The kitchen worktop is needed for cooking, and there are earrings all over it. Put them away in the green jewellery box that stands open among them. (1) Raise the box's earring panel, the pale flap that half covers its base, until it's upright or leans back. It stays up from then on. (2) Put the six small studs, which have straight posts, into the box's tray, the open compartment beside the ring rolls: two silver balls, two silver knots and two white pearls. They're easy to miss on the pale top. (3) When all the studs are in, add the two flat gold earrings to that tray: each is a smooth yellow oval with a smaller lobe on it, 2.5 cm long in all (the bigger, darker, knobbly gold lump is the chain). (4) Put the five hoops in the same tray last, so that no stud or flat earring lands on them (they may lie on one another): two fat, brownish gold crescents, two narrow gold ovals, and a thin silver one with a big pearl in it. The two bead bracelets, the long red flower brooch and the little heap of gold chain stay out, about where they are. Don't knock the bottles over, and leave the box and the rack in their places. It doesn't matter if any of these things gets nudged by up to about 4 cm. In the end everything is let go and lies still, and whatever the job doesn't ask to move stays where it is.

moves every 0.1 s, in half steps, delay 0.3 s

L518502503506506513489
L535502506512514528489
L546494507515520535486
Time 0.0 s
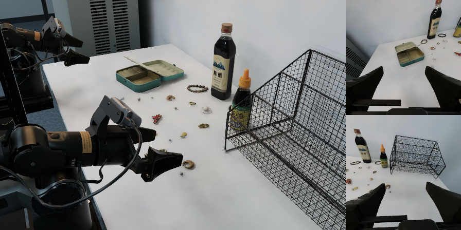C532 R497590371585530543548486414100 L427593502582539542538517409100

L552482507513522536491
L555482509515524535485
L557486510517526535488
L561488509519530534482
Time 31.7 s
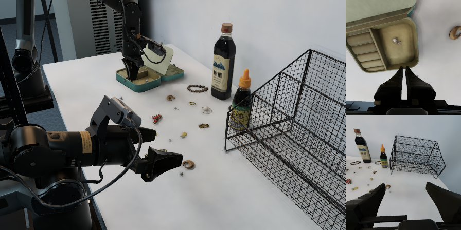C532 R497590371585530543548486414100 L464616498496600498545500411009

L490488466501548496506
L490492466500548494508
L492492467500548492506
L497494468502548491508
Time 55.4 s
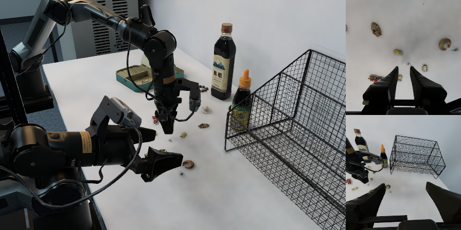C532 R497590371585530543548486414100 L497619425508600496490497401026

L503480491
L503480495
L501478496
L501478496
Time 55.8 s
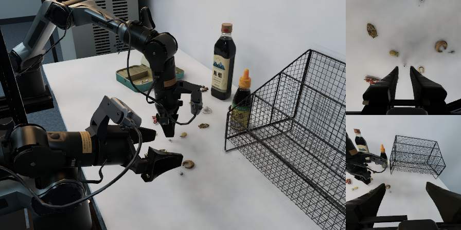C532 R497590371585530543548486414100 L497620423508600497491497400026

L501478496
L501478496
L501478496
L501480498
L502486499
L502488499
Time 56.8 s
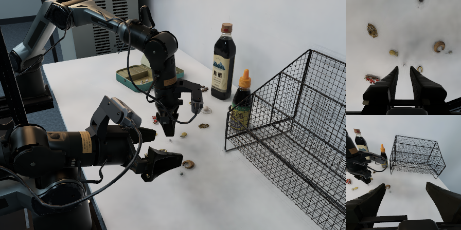C532 R497590371585530543548486414100 L497618422508600497492498400026

L502490499
L502492499
L502492499
L502494499
L502494499
L502494499
L502496499
L500496500
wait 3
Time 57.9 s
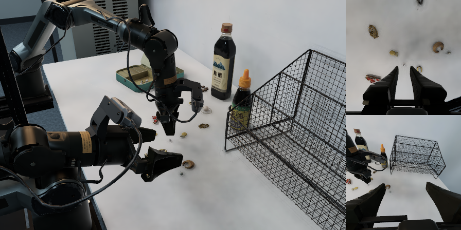C532 R497590371585530543548486414100 L497618422509600497492497400026

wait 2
L498510501501490502500
L496520501501478504500
L496526501502468506500
L496534501504464507500
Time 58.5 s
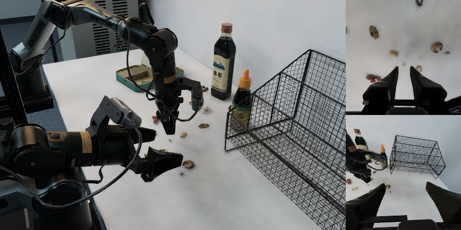C532 R497590371585530543548486414100 L498617422509600497493497400026

L497540503504466507500
L499540502504470505500
L498538501504474505500
L500528500501484504500
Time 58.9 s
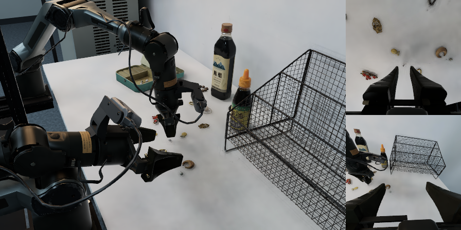C532 R497590371585530543548486414100 L497621422508600500512499401026

L500524500501492502500
L500522500
L500524500
L498526501
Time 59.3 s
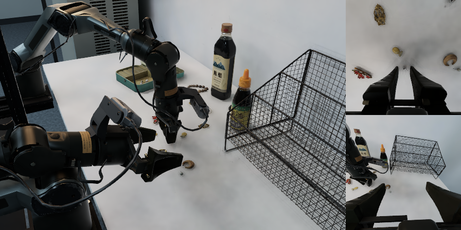C532 R497590371585530543548486414100 L497625422506600502523500403026

L500526500501500502495
L500526500501500502495
L500520500501500502492
L500516500501500502492
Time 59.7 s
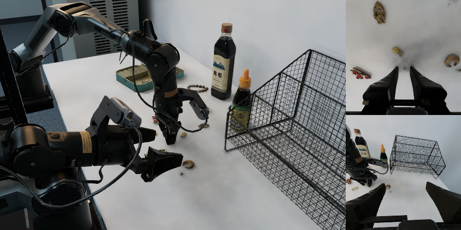C532 R497590371585530543548486414100 L496626423506600502523500403024

L500514500501500502492
L501510502501500502493
L501512502501500502494
L501512502501500502495
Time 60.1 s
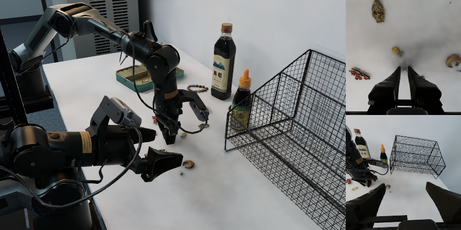C532 R497590371585530543548486414100 L496626422506600502523500403013

L501512502500500500495
L501512502500500500495
L501512502501500502495
L501512502501500502506
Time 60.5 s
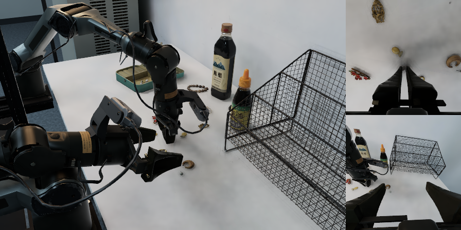C532 R497590371585530543548486414100 L496626422506600502523500403008

L501512502
L501512502
L501512502
L501512502
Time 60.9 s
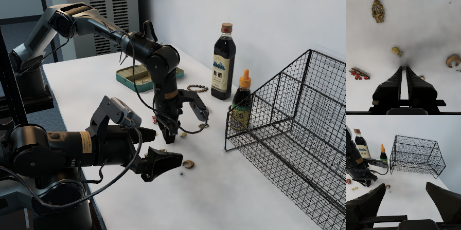C532 R497590371585530543548486414100 L496626422506600502523500403008

L499510502
L501510502
L499510502
L501486502499500498500
L501462502496502495500
L496442514496502495500
L493426527496504495500
L490438551499502496500
L486456573
L483472582500498500500
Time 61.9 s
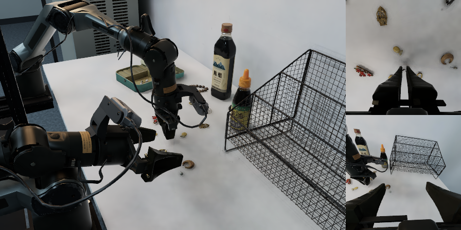C532 R497590371585530543548486414100 L496619423509600500522498402008

L484482586498496501500
L488486585498494499500
L489488581498494499500
L487490581498494499500
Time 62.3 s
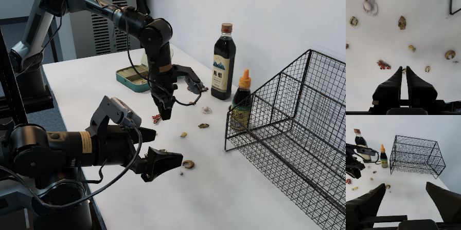C532 R497590371585530543548486414100 L493613436508600502523500403008

L485490582497494497500
L486492579496494495500
L486492579496492495500
L487494581496490495500
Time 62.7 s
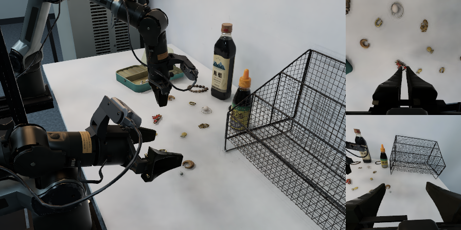C532 R497590371585530543548486414100 L490611450507600502527500404008

L486494579496490495500
L487496581496490495500
L485496582496490495500
L486496579498490494500
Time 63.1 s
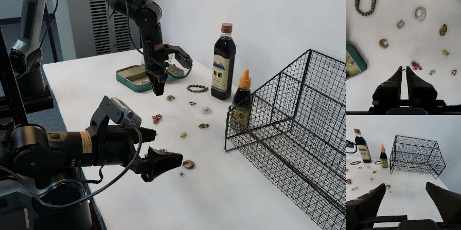C532 R497590371585530543548486414100 L488610464509600502533499406008

L485498582498488492500
L485498582498488492500
L487500581498488494500
L487500581498488494500
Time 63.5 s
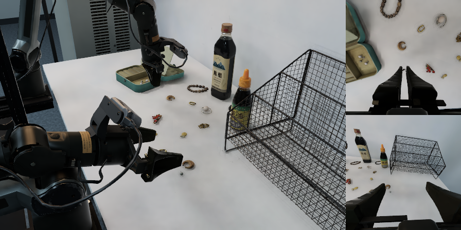C532 R497590371585530543548486414100 L485610477510599502539498408008

L485500582498488494500
L484502580498488494500
L484510580500488494500
L486518579500488494500
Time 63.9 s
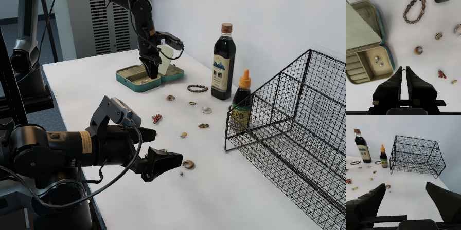C532 R497590371585530543548486414100 L482610491512599503546497411008

L487522575500488494500
L491540555500494494500
L495560533
L496562514
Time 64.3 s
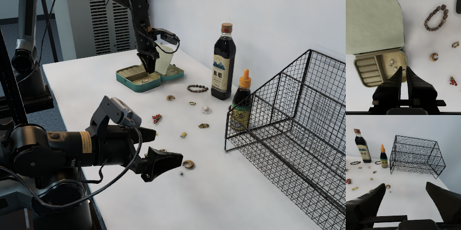C532 R497590371585530543548486414100 L479612505514599504553496415008

L497554505
L501532502499500498514
L501516502499498498510
L501508502499498498505
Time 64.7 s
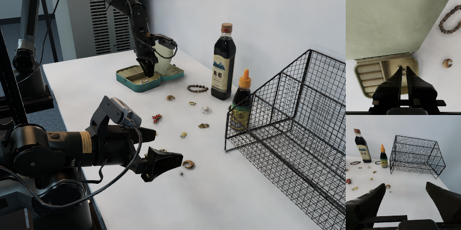C532 R497590371585530543548486414100 L478620509515599505553496415008

L499506502
L498508501
L498508501
R502510508488494510491 L498480501
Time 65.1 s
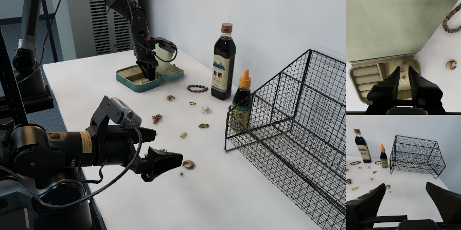C532 R497590371585530543548486414100 L479622509516599505553496415019

R507520515477488520491 L496452501
R508520521469484522487 L483434513498494499500
R511514522468482520491 L473426527499490498500
R513512521470482517486 L455444545499484498500
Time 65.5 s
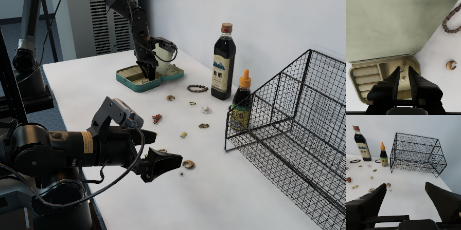C532 R497593371582538543551485415092 L479620509516599505553496415019

R512512519473484514489 L443464555499478498500
R511510517476484511495 L438478556499476498500
R512510519478484511489 L431490554498476501500
R512512519478482511489 L429496555498474501500
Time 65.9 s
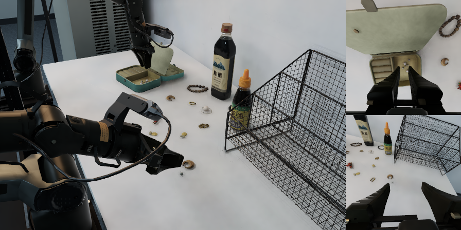C532 R498597374571556542561479424073 L473610515517598506559495420019

R513512521478482511494 L431498554498474501500
R511512522478482511489 L433498556499474498500
R510512520479482513490 L436498557499472498500
R510512518479484515500 L436498557501472496500
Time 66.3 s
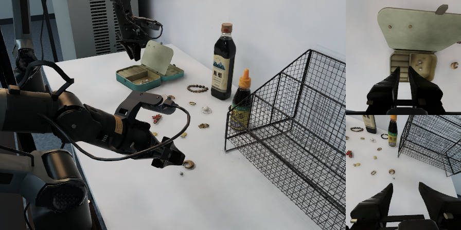C532 R498601376563567539570474433063 L462608524515599509571495430019

R507516517477482515490 L438498556501472496500
R505518517478484517490 L438498558501472496500
R505520517478484517495 L438498558501472496500
R506522519475482520490 L459498537501482496500
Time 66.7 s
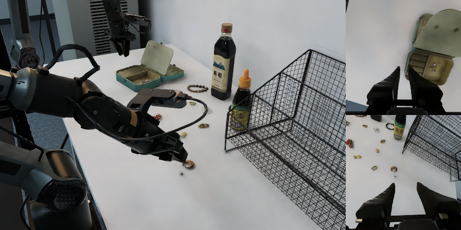C532 R500603379554576536578472444048 L451608534513599511581495442019

R508526519471478523490 L482498516501492498500
R508528521468474524488 L497498503
R506530521468474526492
R504530522469474528500
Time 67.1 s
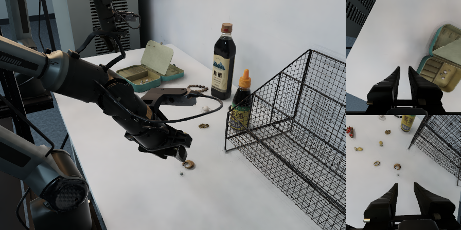C532 R501607382541586530586475455035 L443608541512598513588495452019

R504528520469474528500
R502518512479480519500
R501518510482482518500
R501518510482484518500
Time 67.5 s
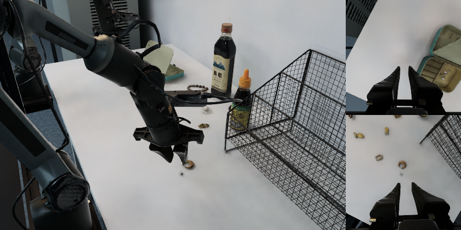C532 R502612385523596519594483471027 L443607541512598513588495452019

R502518512482484518500
R498512509488488514500
R498510507489490512500
R498510507488488514500
